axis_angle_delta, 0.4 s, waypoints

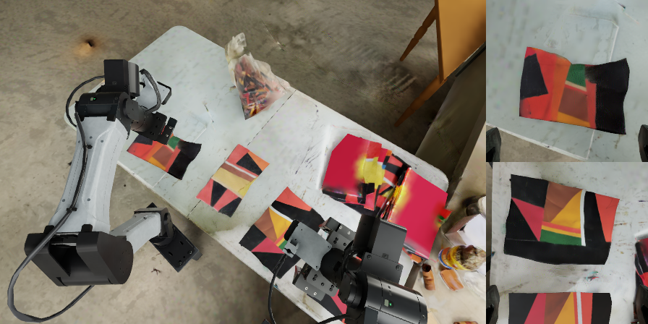R 210 -89 214, 17 40 -90, 96 15 24, 97. L 185 414 211, 33 34 -88, 36 -91 -22, 97. Camera 63 -25 787, 31 29 -90, 68 -74 0

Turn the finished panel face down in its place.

right position: -1.2 -0.1 0.0; rotation: -0.15 0.62 0.77 4.6; gripper: 9.8
left position: -0.4 -1.1 0.1; rotation: -0.50 0.40 -0.77 4.0; gripper: 9.8
